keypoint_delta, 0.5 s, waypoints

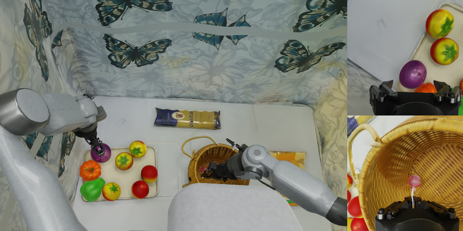R 133 1241 340, -51 86 7, 79 50 -36, 6. L -280 1180 441, 0 100 0, 54 0 -84, 89. Camera 1287, 1 90 44, 100 -2 0

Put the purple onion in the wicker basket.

R518435498487492505513508493 L499559499503500496498501503
